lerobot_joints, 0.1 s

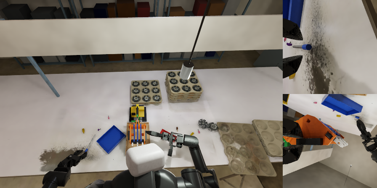R joints -5 -32 1 -104 75 -66 -14, 394 -49 253, 27 96 6, -31 2 95, 16. L joints 64 61 36 -106 -127 -13 18, 340 491 35, 66 -23 -72, 33 94 0, 36. Camera -57 16 1258, 64 -3 -77, -5 -100 0
{"right_j1.pos": -5.4, "right_j2.pos": -32.2, "right_j3.pos": 0.6, "right_j4.pos": -103.8, "right_j5.pos": 74.7, "right_j6.pos": -65.6, "right_j7.pos": -14.4, "right_grip.pos": 17, "left_j1.pos": 63.9, "left_j2.pos": 60.6, "left_j3.pos": 36.1, "left_j4.pos": -106.2, "left_j5.pos": -126.7, "left_j6.pos": -13.2, "left_j7.pos": 17.6, "left_grip.pos": 38}

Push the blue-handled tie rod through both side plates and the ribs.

{"right_j1.pos": -5.4, "right_j2.pos": -32.2, "right_j3.pos": 0.6, "right_j4.pos": -103.8, "right_j5.pos": 74.7, "right_j6.pos": -65.6, "right_j7.pos": -14.4, "right_grip.pos": 0, "left_j1.pos": 61.5, "left_j2.pos": 62.4, "left_j3.pos": 32.7, "left_j4.pos": -104.9, "left_j5.pos": -125.9, "left_j6.pos": -12.6, "left_j7.pos": 16.3, "left_grip.pos": 39}
